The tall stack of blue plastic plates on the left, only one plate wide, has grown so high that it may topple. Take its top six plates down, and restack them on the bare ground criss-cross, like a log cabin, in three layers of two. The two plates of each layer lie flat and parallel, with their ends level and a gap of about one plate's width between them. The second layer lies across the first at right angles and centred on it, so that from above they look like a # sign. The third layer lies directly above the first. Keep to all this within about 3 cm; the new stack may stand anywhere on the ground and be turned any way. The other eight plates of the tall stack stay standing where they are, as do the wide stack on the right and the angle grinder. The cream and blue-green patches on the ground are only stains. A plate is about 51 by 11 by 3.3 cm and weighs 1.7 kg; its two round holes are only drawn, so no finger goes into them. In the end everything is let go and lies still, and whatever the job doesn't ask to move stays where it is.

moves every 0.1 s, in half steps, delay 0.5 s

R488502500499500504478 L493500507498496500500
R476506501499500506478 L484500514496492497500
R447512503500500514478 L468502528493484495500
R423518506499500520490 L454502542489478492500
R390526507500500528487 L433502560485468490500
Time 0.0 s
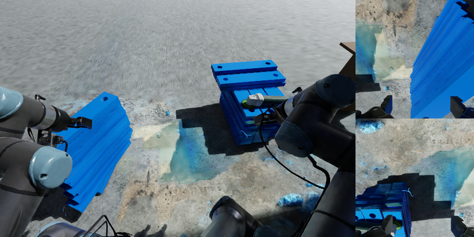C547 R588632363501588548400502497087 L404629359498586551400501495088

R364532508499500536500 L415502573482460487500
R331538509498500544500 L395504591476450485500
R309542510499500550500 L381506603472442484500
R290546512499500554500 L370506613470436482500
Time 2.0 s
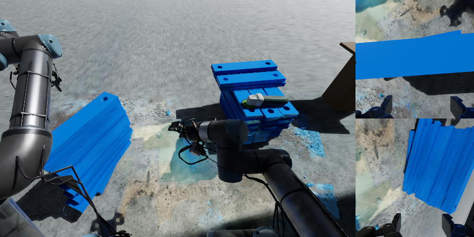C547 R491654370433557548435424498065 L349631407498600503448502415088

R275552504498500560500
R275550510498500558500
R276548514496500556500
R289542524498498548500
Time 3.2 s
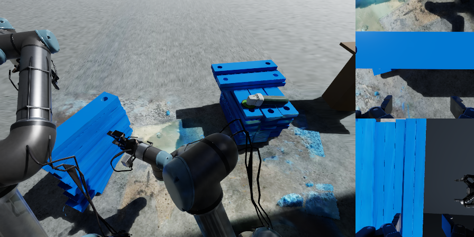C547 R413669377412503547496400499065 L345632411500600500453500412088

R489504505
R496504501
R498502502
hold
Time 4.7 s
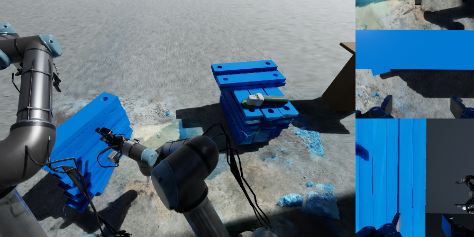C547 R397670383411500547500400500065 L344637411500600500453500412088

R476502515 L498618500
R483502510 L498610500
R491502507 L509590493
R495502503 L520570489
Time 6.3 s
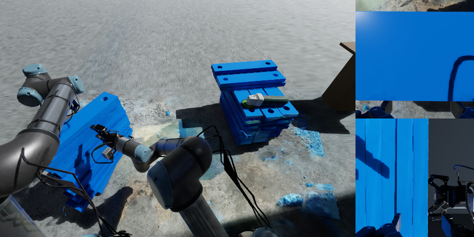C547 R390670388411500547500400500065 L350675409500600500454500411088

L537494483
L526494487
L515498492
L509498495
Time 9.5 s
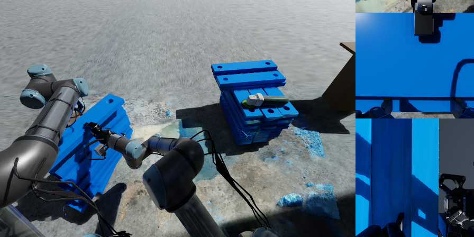C547 R379670393412500547499400500048 L358673405500600500453500412087

R500486500 L474562513
R500476500 L485560508
R500464500 L492560503
R500458500 L494544501
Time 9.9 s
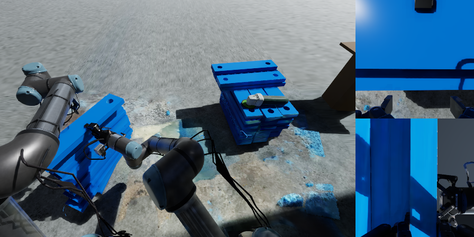C547 R379670393412500547500400500035 L350673409500600500453500412087

R502452500 L496530499
R502454498 L496518499
R502462498 L496512499
R502470498 L496508499
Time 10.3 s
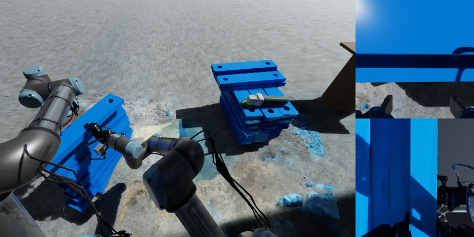C547 R379670393412501547499400500035 L346679411500600500453500412087

R502476498 L496506499
R502480500 L496504501
R502486500 L496504501
R500492500 L496504501
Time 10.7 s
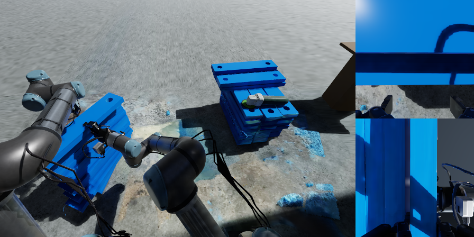C547 R379667394412501547499400501035 L346683411500600500453500412087

L498502502
hold
hold
hold
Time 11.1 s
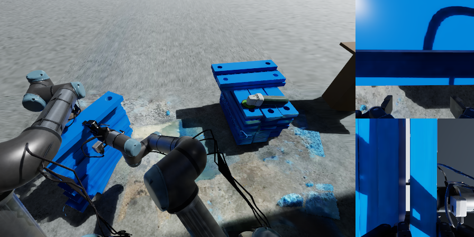C547 R379665393412501547499400500035 L346684411500600500453500412087

hold
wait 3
R500504500
R500506500
R511506495
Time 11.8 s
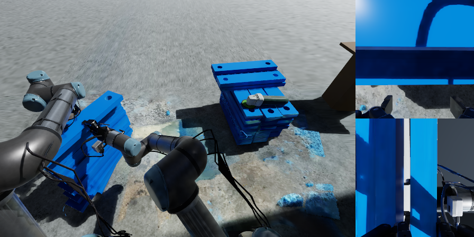C547 R379664393412500547500400500035 L346684411500600500453500412087

R522504489
R545504478
R565496466
R594488450
R615488439
R645498431500498498490
R667506426498498498490
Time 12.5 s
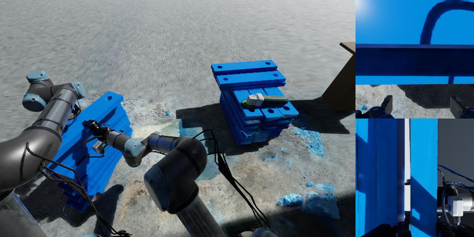C547 R380665393412500547500400500035 L346684411500600500453500412087

R681536442495494491490 L509498493
R687562459494492487490 L516496488
R675596491491488481490 L523496483500498500500
R661622518489484476490 L529492482
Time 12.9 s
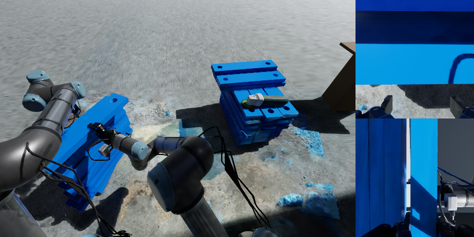C547 R390664388412500547500400500035 L346684411500600500453500412087

R646642540488482472490 L528492484
R636654557488480470490 L528494486
R628664566486480470490 L526494487
R624672571486480468490 L526494487
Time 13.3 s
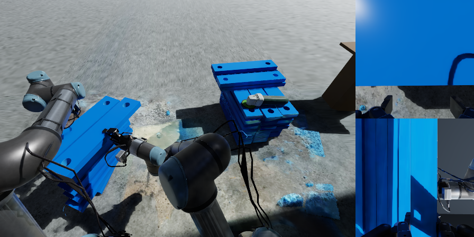C547 R410668381411504546497400502035 L346684411500600500453500411087

R621672573486480468490 L528494486
R621674573486480468490 L532492486
R621674573488480468490 L537492483
R621674573488480468490 L539492483
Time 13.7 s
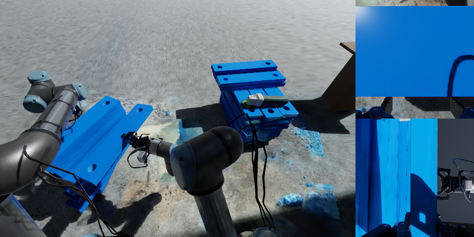C547 R428684385409516539485401505035 L349683409500600500454500411087

R621672573488480468490 L541492481
R619672573488480468490 L541492481
R619672573490480468490 L541492481
R617672572490480468490 L539492483
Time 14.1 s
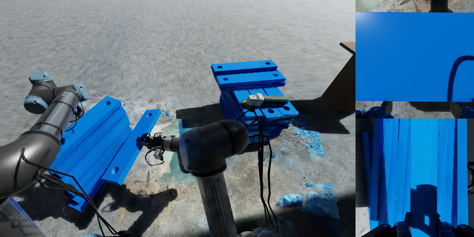C547 R443705395410530531471405509035 L352683407500600500454500411087

R601670560494482473490 L530494486
R584670550495484477490 L521496491
R558656532496488485490 L515498494
R536644517497492492490 L510498497
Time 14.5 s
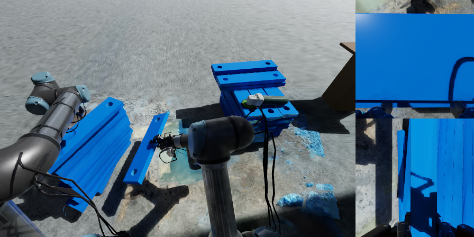C547 R456723403412542523459409510035 L356682405500600500454500411087

R519618507497496495490 L508500499
R510596501 L506500499
R504574499 L506500499
R502558498 L506500499
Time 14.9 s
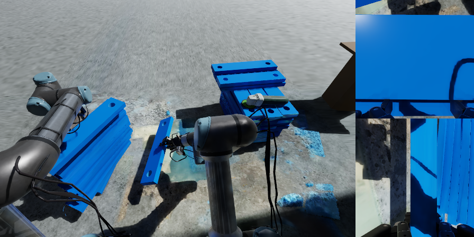C547 R470746412418555515446416508035 L359681403500600500454500411087

R500538498 L506500499
R500524498 L504500499
R500512498 L504500499
R500506498 L504500499
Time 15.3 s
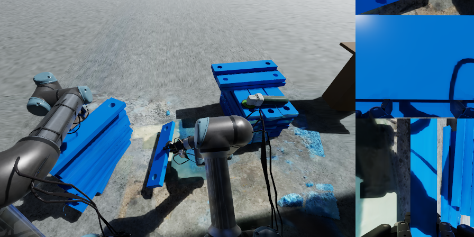C547 R473761414419557512443418508035 L360681403500600500454500411087

L504500499
L504500499
L504500499
L504500499
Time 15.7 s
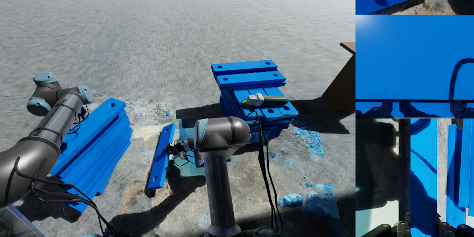C547 R473767414419558512443418508035 L360681403500600500454500411087

L504500499
L504500499
L504500499
L504500499
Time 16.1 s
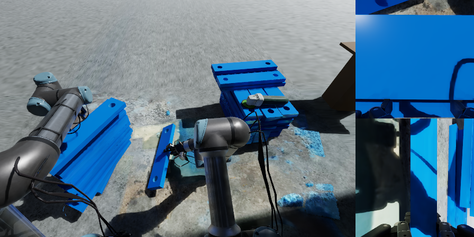C547 R473767414419557512443418508035 L360681403500600500454500411087

L504500499
R500498500500500500531 L504500499
R500500502500500500531 L504500499
R500502500500500500531 L504500499
R500502500500500500531 L504500499
R506512501500500500529 L504500499
R512524500500500498513 L504498499
R518536498 L504498499
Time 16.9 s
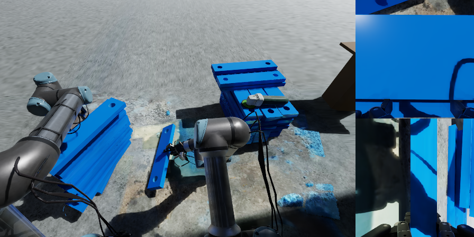C547 R473767414419557512443418509035 L360681403500600500454500411087

R525548495 L504500499
R533546494 L504500499
R542542492 L504500499
R550530491 L504500499
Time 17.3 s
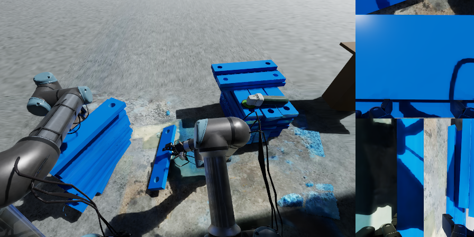C547 R473767414419557512444418508066 L360681403500600500454500411087

R556522489 L504500499
R556510487 L504500499
R556498489 L504500499
R545466492 L504500499
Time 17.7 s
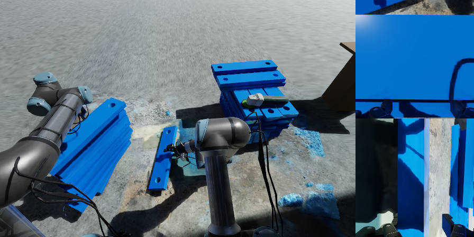C547 R476771414419557512443418508066 L360681403500600500454500411087

R537440493 L504500499
R525406491500502502500 L504500499
R515376490 L504500499
R481354477501506508500 L504498499
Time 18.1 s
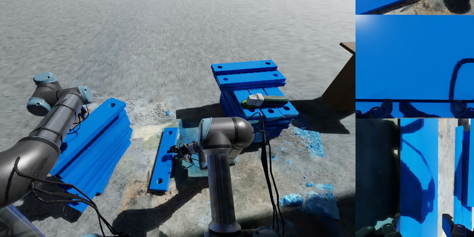C547 R482773413419557512443418508066 L360681403500600500454500411087

R448340467502508514500 L504500499
R409340453501512520500 L504500499
R376346445502514527500 L504500499
R357350438504516529500 L504500499
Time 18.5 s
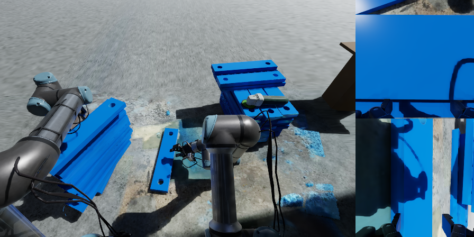C547 R486766412419557512444418508065 L360681403500600500454500411087

R345354435506518533500 L504500499
R342356432508518533500 L504500499
R338356430508518533500 L504500499
R338360430508520533500 L504498499
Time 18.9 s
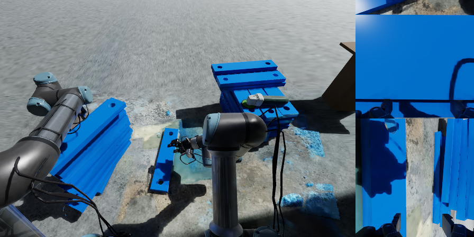C547 R483749410417553515447416508065 L360681403500600500454500411087

R338360432508520533500 L504498499
R337358434510520534500 L504500499
R337356434510520534500 L504500499
R337354434512520534500 L504500499
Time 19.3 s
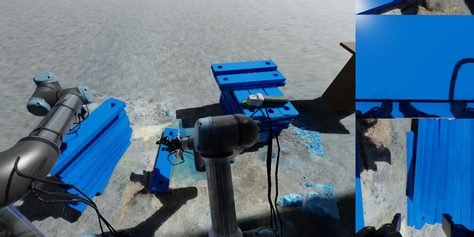C547 R466731403412542522459409509065 L360681403500600500454500411087

R337354436512520534500 L504500499
R337354437514520534500 L504500499
R335356439514520534500 L504500499
R329376463512516530500 L504498499
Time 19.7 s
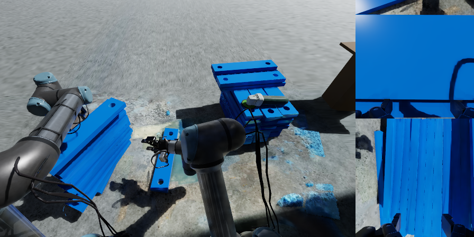C547 R444711394409528531474404508065 L360681403500600500454500411087

R324396486509514523500 L504498499
R335432514506510517500 L504500499
R346464536503508510500 L504500499
R369486545499504504500 L504500499
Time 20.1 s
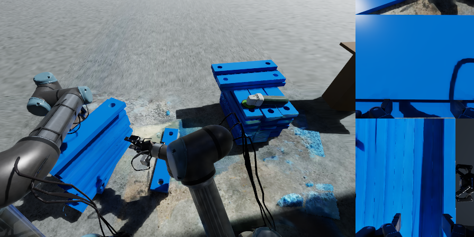C547 R424694386409513540487401504065 L360681403500600500454500411087

R387498547 L504500499
R403506547 L504500499
R411510544 L504500499
R424512540 L504500499
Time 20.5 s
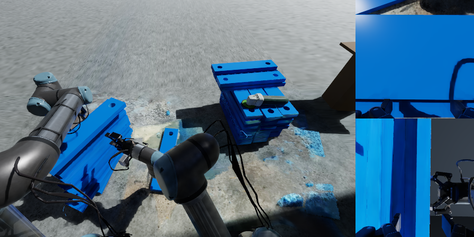C547 R404679384411501545499400500065 L360681403500600500454500411087

R435512536 L504500499
R454512526 L504500499
R471512518 L504498499
R484514512 L504498499
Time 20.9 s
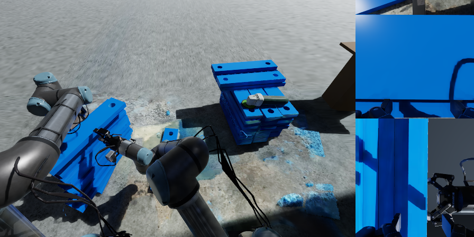C547 R389677389411500546500400499065 L360681403500600500454500411087

R491514507 L504500499
R497512506 L504500499
R500510502 L504500499
R502510502 L504500501
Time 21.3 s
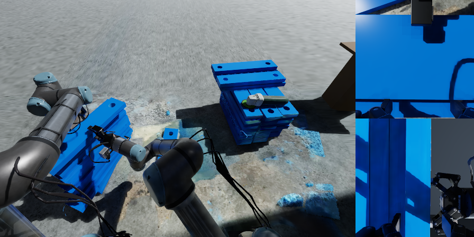C547 R381677393411500546500400499065 L360681403500600500454500411087

R502510500 L504500499
R502510500 L504500499
R502508500 L504500499
R502508500 L504500499
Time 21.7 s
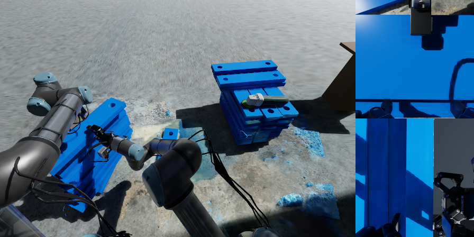C547 R379677394411500546500400500065 L360681403500600500454500411087

R502508500 L504500499
R502506500 L504500499
R502506500 L504498499
R502506500 L504498499
R502506500 L504500499
R502504500 L504500501
L504500499
L504500499
L504498499
L504500499
R500500500500500500460 L495500505
R500500500500500500460 L485500510
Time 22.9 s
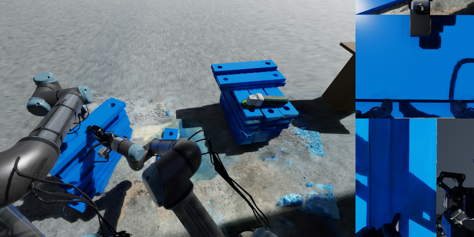C547 R379678394411500546500400500065 L360681403500600500454500411087

R500498500500500500460 L465498521
L443500531
R500498500500500500460 L426500538
R500498500500500500460 L415500543
R500500500500500500465 L426516538
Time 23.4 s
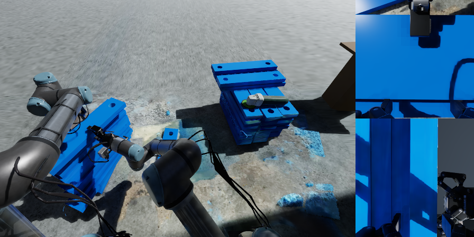C547 R380679394411500546500400500065 L360681403500600500454500411087

R500500500500500500465 L439532532
R500492500500500500465 L459548521
R500486500 L476560513
R500476500 L487560508
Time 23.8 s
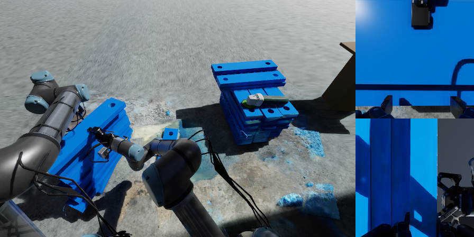C547 R380678394411500546500400500035 L355681406500600500454500411087

R500464500 L494560503
R500458500 L498546502
R500452500 L500530500
R502456500 L500518500
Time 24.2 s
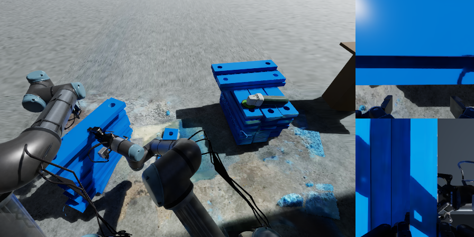C547 R380678394411500546500400500035 L347684410500600500454500411087

R502464498 L500510500
R502472498 L500506500
R502476498 L500504500
R502478500
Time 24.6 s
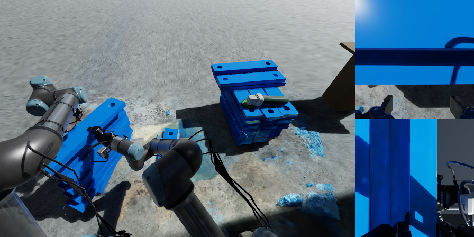C547 R379678394411502546499400501035 L345690411500600500454500411087

R500480500
R500482500
R500484500
R500484500
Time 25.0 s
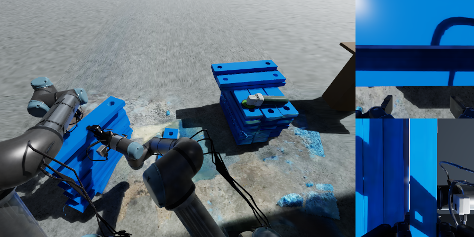C547 R379675394411502546499400501035 L345692411500600500454500411087

R500484500
R500486500
R500490500
R500494500
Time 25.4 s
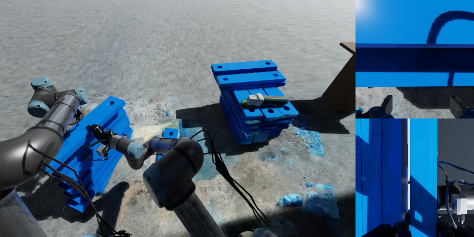C547 R380674394411502546499400501035 L345692411500600500454500411087

hold
hold
hold
hold
hold
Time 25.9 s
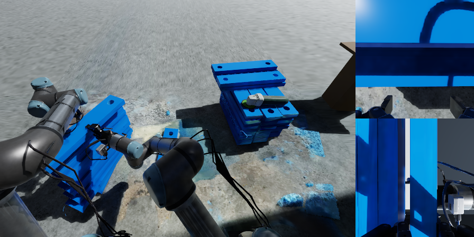C547 R380673394411501546500400500035 L345692411500600500454500411087

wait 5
R511502493
R522502489
R546500476
R567492465
R596492450
R619492439
R650502436500498498490
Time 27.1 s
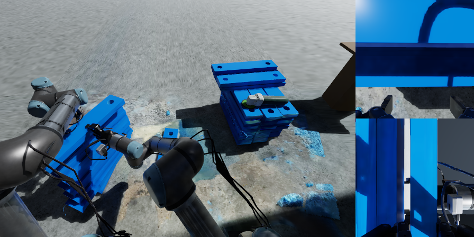C547 R380672394411500546500400500035 L345692411500600500454500411087

R674512435499498496490
R691532449497496492490
R701550463495492489490
R700572485492490485490
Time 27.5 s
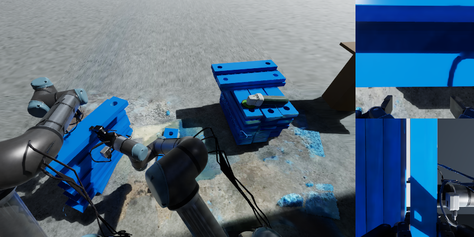C547 R387673390411501546499400500035 L345692411500600500454500411087

R697590503491488481490
R693602518491486479490
R690610528491486477490
R687614533491486477490 L510498497
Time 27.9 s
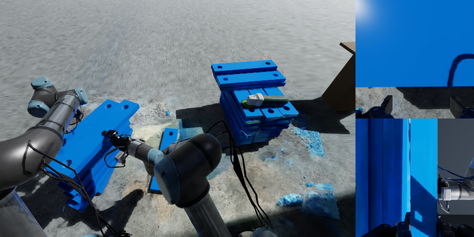C547 R407675384411503545498400501035 L345692411500600500454500411087

R687616535489484476490 L521496493500498500500
R687618537489484476490 L528496490
R687620537489484476490 L530496490
R687620537489484476490 L528496490
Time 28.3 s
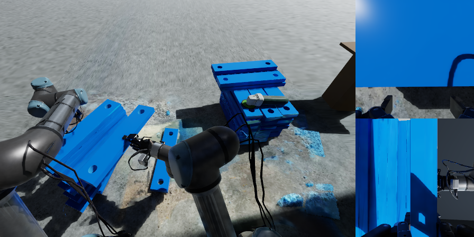C547 R430685384409511541490401504035 L345692411500600500454500411087

R685620537489484476490 L528496490
R685618537491484477490 L530496488
R685616537491484477490 L532494484
R685616537493484477490 L535494483
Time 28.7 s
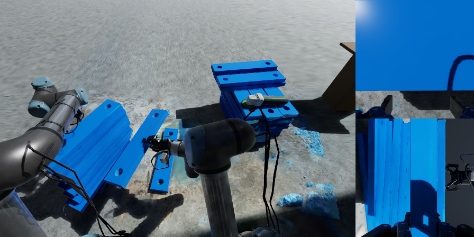C547 R453699388409522535479403507035 L347692410500600500455500411087

R685616535493484477490 L541494481
R685616535493484477490 L543494482
R683616533493484477490 L543494480
R685618535493484477490 L543494482
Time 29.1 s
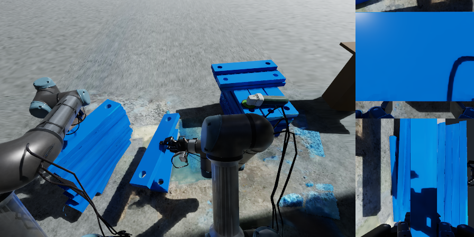C547 R475714394410534528467406510035 L350691409500600500455500411087

R683618535493484477490 L541494481
R659626530495486479490 L532496486
R636636525494488483490 L524498489
R595636515496492487490 L515500494
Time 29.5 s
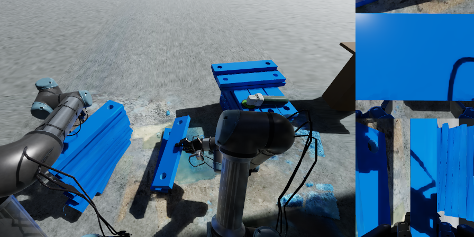C547 R495727399413543522458410510035 L354690407500600500455500411087

R561634508497494494490 L508500497
R534616503 L506502499
R516598500 L504502499
R506576499 L504502499
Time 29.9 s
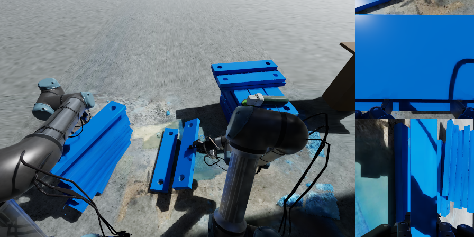C547 R519743404417554515447416509035 L358689405500600500455500411087

R500560498 L504502499
R498542498 L504502499
R498526498 L504502499
R498516498 L504502499
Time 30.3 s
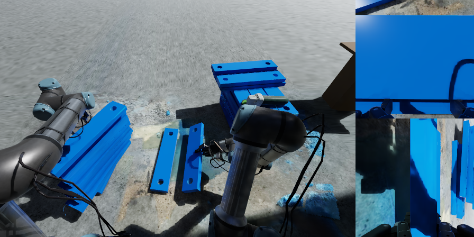C547 R528757406419557512443418508035 L359689404500600500455500411087

R498508498 L504502499
R498506498 L504502499
R498504498 L504502501
R498504498 L504502501
